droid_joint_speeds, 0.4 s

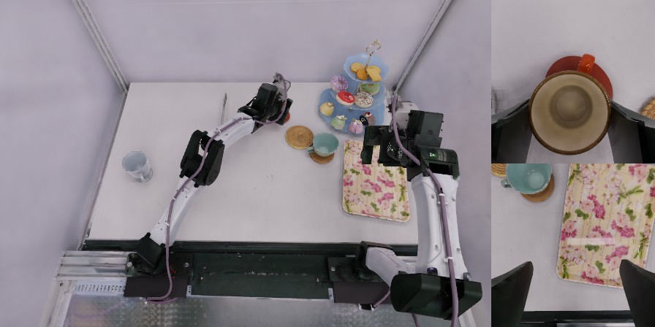R joints -8 60 68 -54 -6 -6, 264 -329 242, 69 1 -72, 0 -100 -1, 86. L joints -34 154 131 -8 -2 -1, 588 -68 44, 74 -44 -51, -51 -86 -1, 64. Camera -178 14 941, 50 3 -86, 3 -100 -2

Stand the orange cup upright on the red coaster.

[0.00, 0.00, 0.00, 0.00, 0.00, 0.00, 0.00, 0.00, 0.00, 0.02, -0.02, 0.00, -0.01, 0.39]
